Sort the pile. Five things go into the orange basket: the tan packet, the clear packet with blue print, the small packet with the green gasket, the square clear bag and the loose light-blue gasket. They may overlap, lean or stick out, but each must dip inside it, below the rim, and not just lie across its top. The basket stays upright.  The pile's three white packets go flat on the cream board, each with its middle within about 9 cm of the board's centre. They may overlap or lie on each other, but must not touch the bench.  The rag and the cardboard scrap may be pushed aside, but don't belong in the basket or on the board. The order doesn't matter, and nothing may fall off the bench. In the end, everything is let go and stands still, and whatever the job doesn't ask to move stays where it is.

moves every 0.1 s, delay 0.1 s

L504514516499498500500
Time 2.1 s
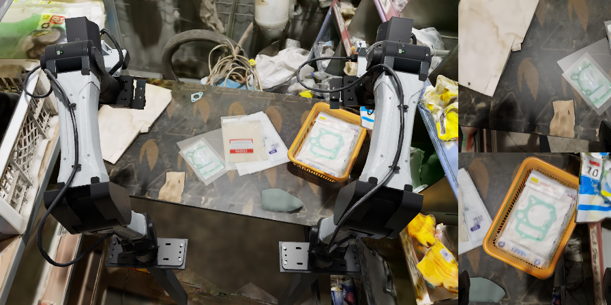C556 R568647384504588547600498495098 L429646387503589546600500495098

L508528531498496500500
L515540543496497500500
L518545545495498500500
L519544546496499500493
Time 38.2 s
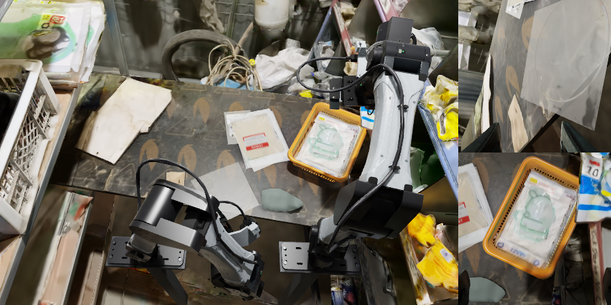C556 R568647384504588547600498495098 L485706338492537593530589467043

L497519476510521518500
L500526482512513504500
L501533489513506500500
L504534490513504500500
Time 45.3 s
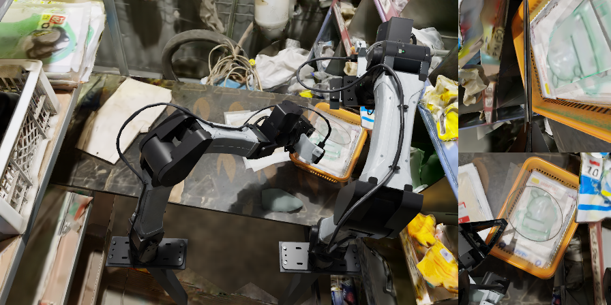C556 R568647384504588547600498495098 L555690399572546552462589474001

L502514497
L501517496496502505500
L500527496492502510500
L500534495489501514521
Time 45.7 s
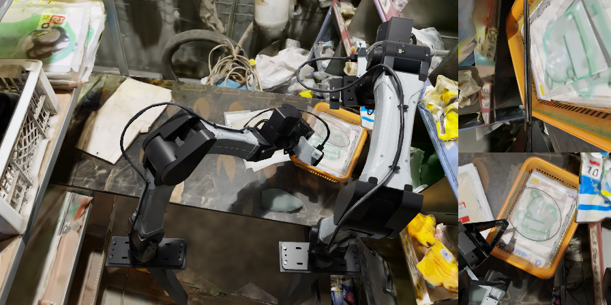C556 R568647384504588547600498495098 L555692399572547552461588474001

L499542495487501516521
L500537496490501511513
L508505502497501502500
L510490503
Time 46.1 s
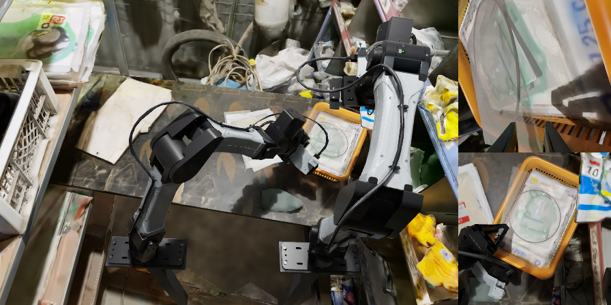C556 R568647384504588547600498495098 L552706397561565545446576464021

L509492502
L509493503
L509492503
L508494501
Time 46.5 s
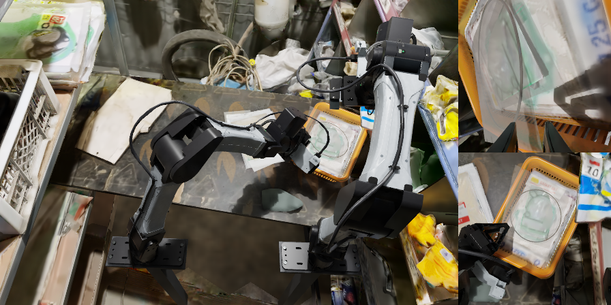C556 R568647384504588547600498495098 L552705397561565545446576464021

L505497500
L503500498
L502501498
L501500498
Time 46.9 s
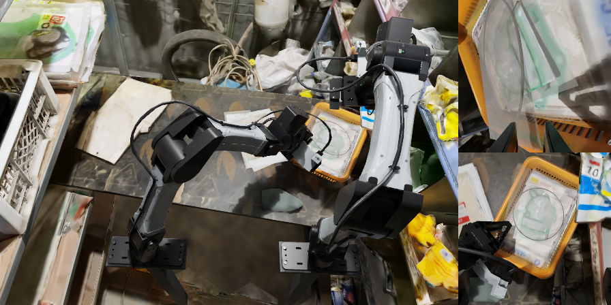C556 R568647384504588547600498495098 L554704398562564545447577464021

hold
hold
hold
L491496493
L481492486
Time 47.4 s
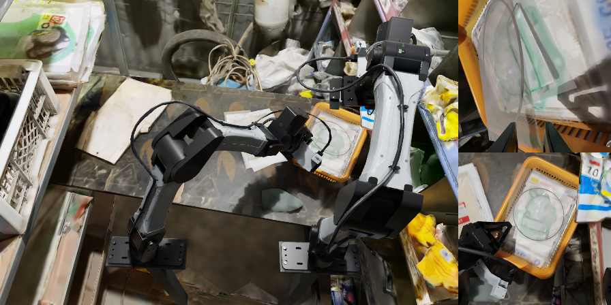C556 R568647384504588547600498495098 L554704398563564544447577464021

L471489479
L466479476
L463467483498494495500
L459462490494488493500
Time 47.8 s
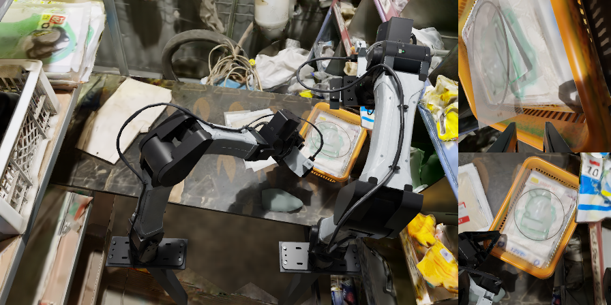C556 R568647384504588547600498495098 L546703392561566543446575462021

L459475504485472489500
L461491517478458486500
L465509521473452486510
L467515524472449486510
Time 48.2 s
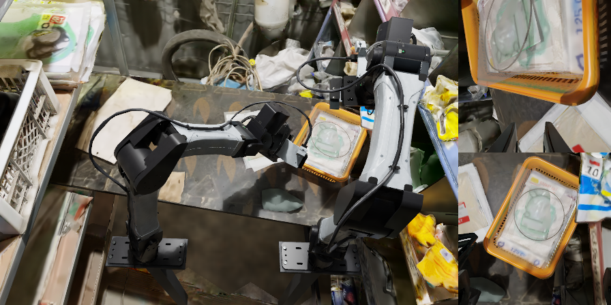C556 R568647384504588547600498495098 L538695392558567546460573444021

L474512527474450485512
L477512528475451485508
L478513527475452486512
L479513526475452486509
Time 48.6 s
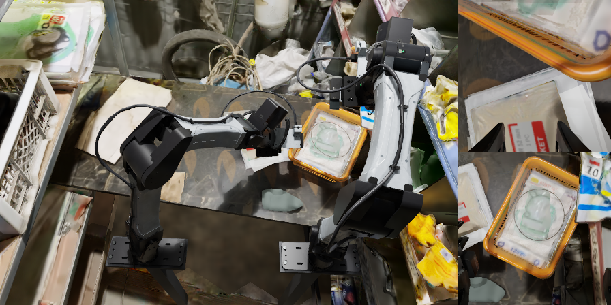C556 R568647384504588547600498495098 L528702398540579547506548413040

L480512526476452486512
L481513525476453487508
L482513525476454487512
L483514524475455487509
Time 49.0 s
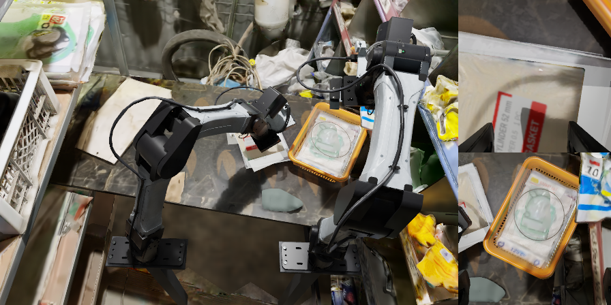C556 R568647384504588547600498495098 L522707405526589539551522417056

L484518521479462489512
L486522519482468491508
L490525512490482496510
L493526508496494500506
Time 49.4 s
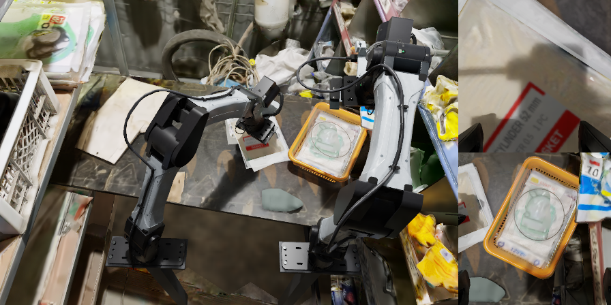C556 R568647384504588547600498495098 L516714412520594527580500440071

L496516504
L496509502
L495507501
L495507501
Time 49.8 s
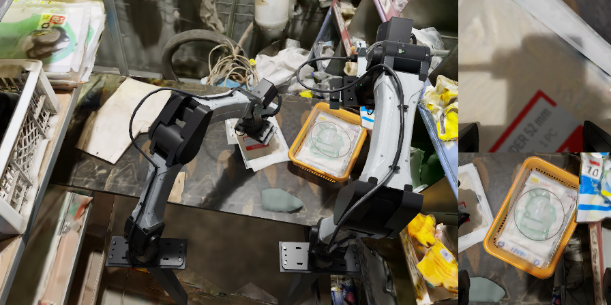C556 R568647384504588547600498495098 L516717413520595526582498443075

L495507501
L494507500
L494507499
L494507498
L494507497
